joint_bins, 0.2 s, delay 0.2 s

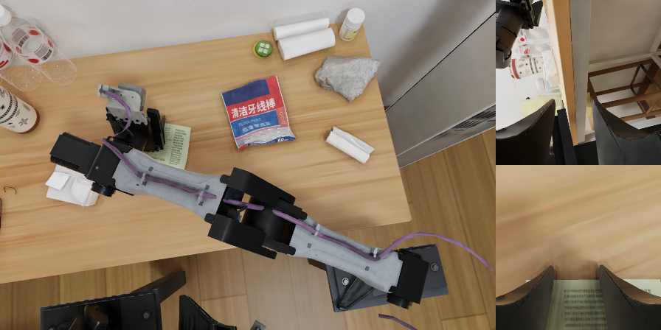R joints 61 160 139 -49 64 67, 396 148 19, 86 -30 -42, -33 -95 2, 46. L joints -129 140 60 -78 -50 -73, 6 116 1, 97 -1 -24, -24 1 -97, 37. Camera 111 -19 707, 21 -3 -98, -16 -99 0

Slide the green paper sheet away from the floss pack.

133 110 95 152 118 116 131 128 128 128 128 128 128 105
